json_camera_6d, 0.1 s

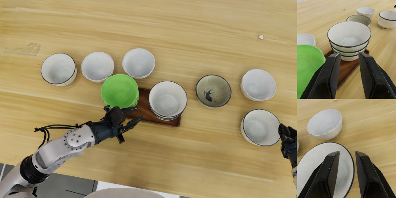R 400 84 609, 17 -61 78, 93 36 8, 22. L -31 41 576, 79 -35 50, 53 80 -28, 24. Camera 693, 0 -32 -95
{"right": {"position": [0.400, 0.084, 0.609], "rotation": [0.330, -0.707, -0.626, 0.929, 0.362, 0.081], "gripper": 0.022}, "left": {"position": [-0.031, 0.041, 0.576], "rotation": [0.302, -0.487, -0.819, 0.529, 0.801, -0.281], "gripper": 0.024}}

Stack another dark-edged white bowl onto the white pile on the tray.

{"right": {"position": [0.401, 0.086, 0.616], "rotation": [0.329, -0.709, -0.624, 0.929, 0.360, 0.080], "gripper": 0.024}, "left": {"position": [-0.031, 0.041, 0.576], "rotation": [0.302, -0.487, -0.819, 0.529, 0.801, -0.281], "gripper": 0.024}}
